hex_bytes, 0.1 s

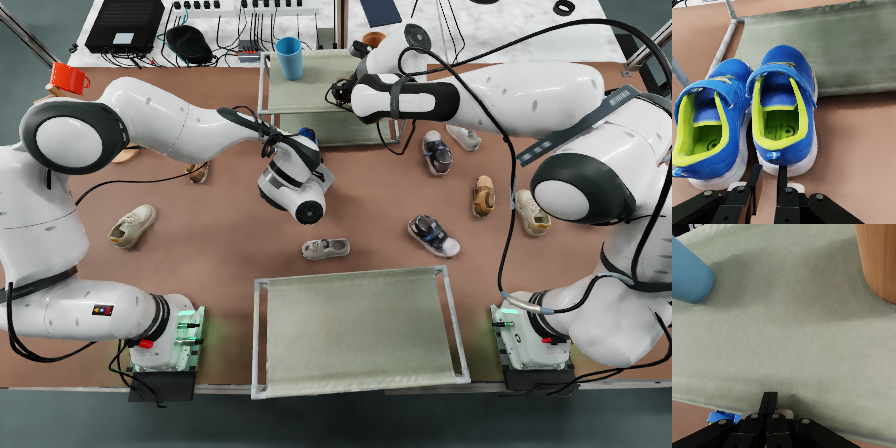R 2 722 675, -46 83 32, 89 44 12, 0. L -122 892 531, -13 67 73, 99 15 5, 16. Camera 932, -1 94 35, 100 1 0

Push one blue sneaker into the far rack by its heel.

800800800800800800FFF8407F58248058107FDD10
